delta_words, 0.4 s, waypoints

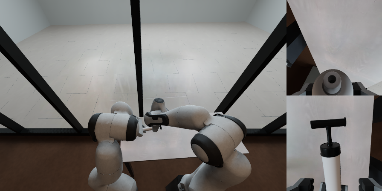R 62 889 503, -13 99 -10, 6 -10 -99, 53. L -7 969 495, 78 61 -14, -7 31 95, 34. Camera 1153, -1 72 69, 100 2 0

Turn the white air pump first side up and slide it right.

R left 6 down 10 tipaway 5 ccw 5 tipright 7 open 2 L down 2 tipaway 14 ccw 3 tipleft 1 close 7
